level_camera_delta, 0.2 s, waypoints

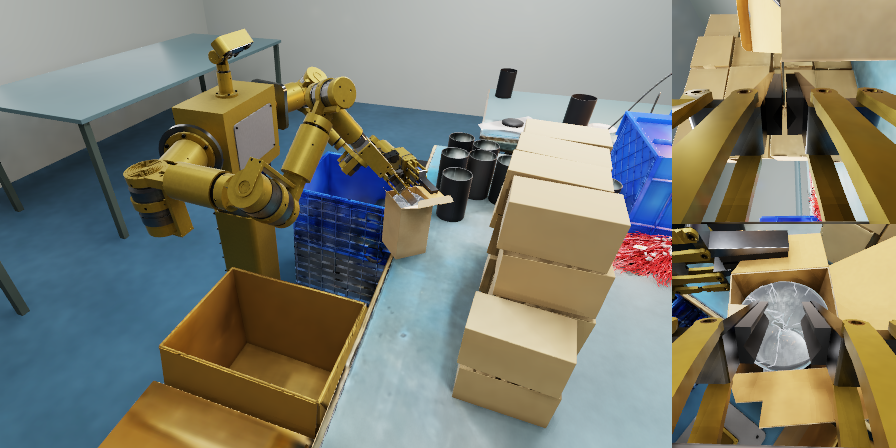R 197 560 954, 63 76 16, 24 1 -97, 29. L 267 566 985, 33 -1 -94, 1 100 0, 3. Camera 736, 0 56 83, 100 0 0

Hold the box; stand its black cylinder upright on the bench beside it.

R503510502500499500501 L499505499501500500499
